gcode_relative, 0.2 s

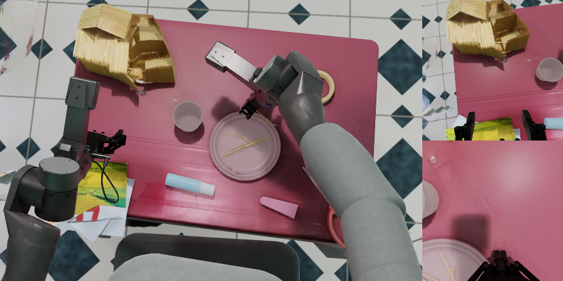R 496 -68 8, 12 19 -97, 84 -55 -1, 0. L 370 221 170, 57 -7 -82, -13 -99 0, 70. Camera 93 -13 1279, 24 2 -97, 7 -100 0

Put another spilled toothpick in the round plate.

T1 G91 G1 X0.2 Y-0.2 Z1.5 A-0.1 B-0.2 C2.3 S0.0
T2 G91 G1 X0.0 Y0.0 Z0.0 A0.0 B0.0 C0.0 S70.2
